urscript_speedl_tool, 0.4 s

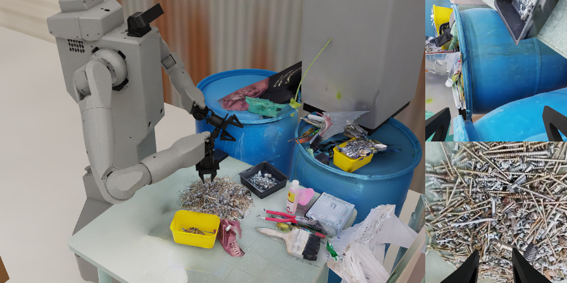R -22 1223 1481, 1 100 1, 100 -1 8, 32. L 122 1154 1763, 87 37 -33, -35 93 14, 89. Camera 1317, 0 56 83, 100 0 0

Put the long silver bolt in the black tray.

speedl(in_tool([0.011, -0.005, 0.000, 0.00, -0.01, -0.01]), a=5) # right
rq_move(165) # right
speedl(in_tool([0.000, 0.000, 0.000, 0.00, 0.00, 0.00]), a=5) # left
rq_move(3) # left
